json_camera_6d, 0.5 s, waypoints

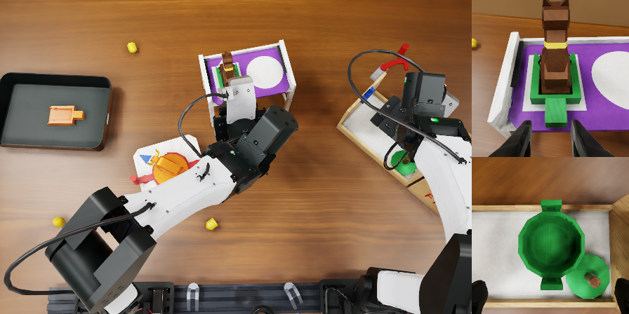R 361 -57 842, 34 -8 94, 71 67 -21, 91. L -5 -112 818, -18 -67 71, 98 -18 8, 30. Camera 903, 0 -30 -95
{"right": {"position": [0.361, -0.057, 0.842], "rotation": [0.613, -0.738, -0.284, 0.712, 0.671, -0.206], "gripper": 0.091}, "left": {"position": [-0.005, -0.112, 0.818], "rotation": [-0.073, -0.716, -0.695, 0.980, -0.180, 0.082], "gripper": 0.030}}

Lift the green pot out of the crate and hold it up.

{"right": {"position": [0.361, -0.057, 0.842], "rotation": [0.612, -0.738, -0.284, 0.712, 0.671, -0.206], "gripper": 0.092}, "left": {"position": [0.002, -0.098, 0.797], "rotation": [-0.093, -0.707, -0.701, 0.980, -0.190, 0.061], "gripper": 0.030}}
